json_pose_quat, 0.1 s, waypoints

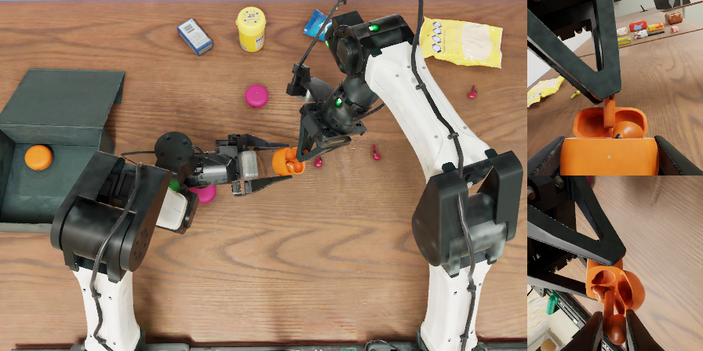R 331 -44 156, -32 47 -82, 36 -74 -56, 14. L 325 -8 127, 10 -100 0, -96 -9 -25, 49. Camera 31 31 906, 33 -1 -94, -1 -100 1
{"right": {"position": [0.331, -0.044, 0.156], "rotation": [0.277, -0.928, -0.227, 0.104], "gripper": 0.014}, "left": {"position": [0.325, -0.008, 0.127], "rotation": [0.406, 0.461, -0.537, 0.578], "gripper": 0.049}}

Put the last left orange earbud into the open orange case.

{"right": {"position": [0.333, -0.040, 0.159], "rotation": [0.280, -0.927, -0.232, 0.093], "gripper": 0.009}, "left": {"position": [0.327, -0.006, 0.127], "rotation": [0.404, 0.461, -0.537, 0.579], "gripper": 0.038}}
